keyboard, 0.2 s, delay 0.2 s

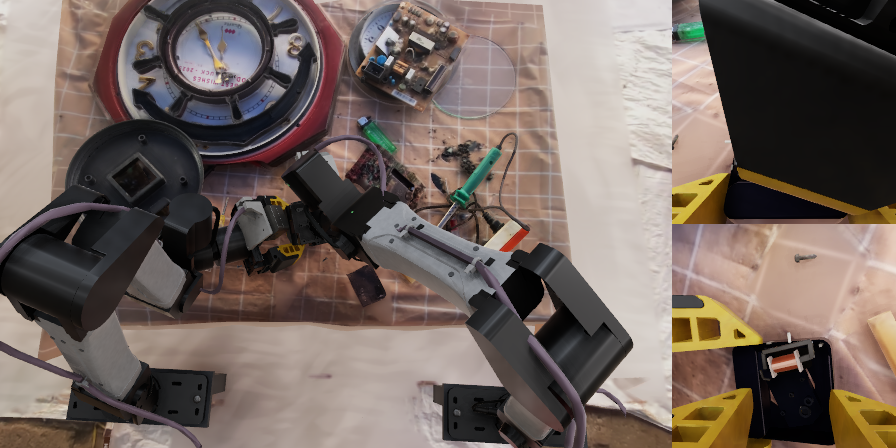R -42 782 222, -34 90 26, 92 26 28, 38. L -72 800 213, 86 38 35, 38 -1 -93, 56. Camera 814, 0 96 26, 100 0 0

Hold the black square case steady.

R> d29 r23 w11 x1 L> x4
